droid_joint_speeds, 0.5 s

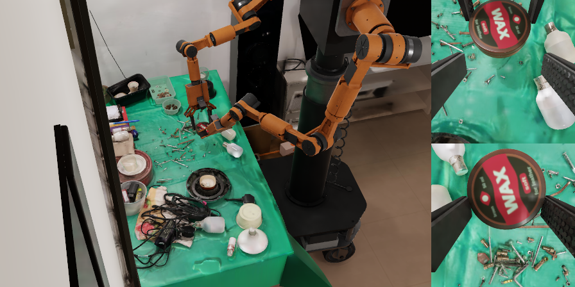R joints 136 -87 -120 -44 41 84 -87, 451 -115 107, -7 30 -95, 97 25 0, 68. L joints -101 -94 148 -75 -20 49 21, 429 -52 120, 17 -58 -80, -96 -28 0, 71. Torso joints 90. Base. Camera 704 1499 1616, -13 -70 -70, -98 19 0

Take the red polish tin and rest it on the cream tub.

[0.00, 0.00, 0.00, 0.00, 0.00, 0.00, 0.00, 0.16, -0.07, -0.03, -0.06, 0.07, -0.15, 0.01, 0.18, 0.00, 0.000, 0.000, 0.000, 0.000]
